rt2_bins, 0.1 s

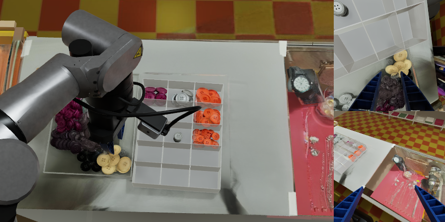R 239 -410 223, 73 32 -61, 39 -92 -1, 102. L 385 112 41, -32 5 -95, -86 40 31, 37. Camera 126 19 888, 35 -2 -93, -6 -100 0

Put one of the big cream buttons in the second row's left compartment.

0 128 128 128 128 128 128 0 127 128 124 128 128 128 162
